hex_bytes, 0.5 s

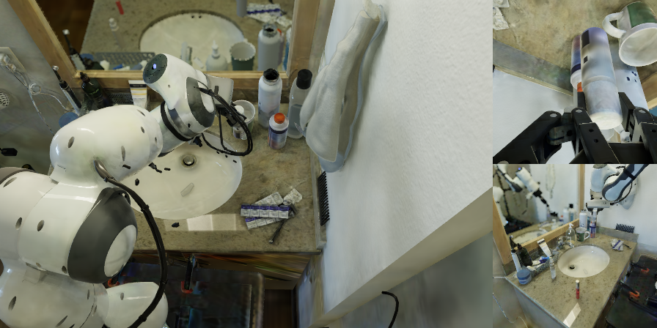R -28 917 633, 47 85 25, -49 2 87, 35. Camera 1186, 0 89 46, 100 1 0

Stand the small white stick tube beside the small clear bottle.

A42981696800800800FFF
